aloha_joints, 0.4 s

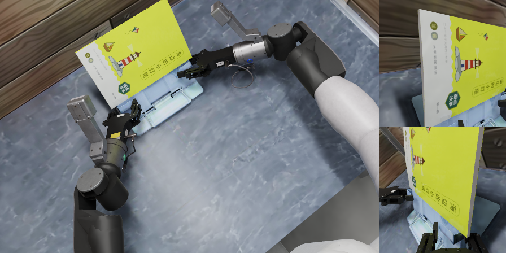R joints 31 32 -20 -46 34 21 64, 559 -210 59, 46 82 -34, 65 -57 -51, 38. L joints -23 13 37 -82 -47 33 5, 559 -29 65, 65 -57 -50, -45 -82 34, 43. Camera 184 52 965, 25 -19 -95, -60 -80 0
[-0.403, 0.234, 0.652, -1.432, -0.823, 0.574, 0.091, 0.61, 0.542, 0.566, -0.341, -0.801, 0.591, 0.364, 1.117, 0.54]

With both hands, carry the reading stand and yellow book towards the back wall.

[-0.399, 0.234, 0.660, -1.417, -0.816, 0.560, 0.079, 0.00, 0.567, 0.579, -0.416, -0.763, 0.644, 0.332, 1.107, 0.00]
